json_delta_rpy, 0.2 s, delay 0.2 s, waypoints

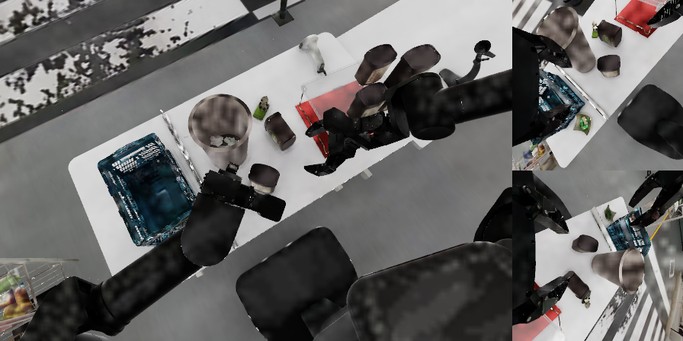R 381 -169 201, 40 51 -76, 78 -62 -1, 97. L 400 91 237, 26 0 -97, -59 79 -16, 88. Camera 208 104 956, 25 -16 -95, -54 -84 0

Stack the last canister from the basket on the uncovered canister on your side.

{"right": {"position": {"x": -21.5, "y": 45.9, "z": -27.8}, "rotation": {"roll": 1.3, "pitch": -0.9, "yaw": -5.0}}, "left": {"position": {"x": -1.6, "y": 38.2, "z": 19.8}, "rotation": {"roll": 1.1, "pitch": -1.3, "yaw": 0.5}, "grip": 0.92}}
